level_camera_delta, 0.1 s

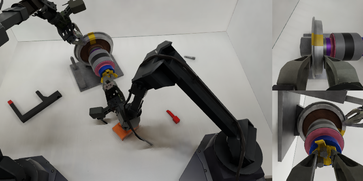R -119 612 467, -45 -1 89, -17 -98 -9, 19. L -220 534 609, 44 87 21, 44 -1 -90, 23. Camera 715, -1 83 56, 100 1 0

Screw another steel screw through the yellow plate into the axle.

R499503500500500499499 L500500500500500500477
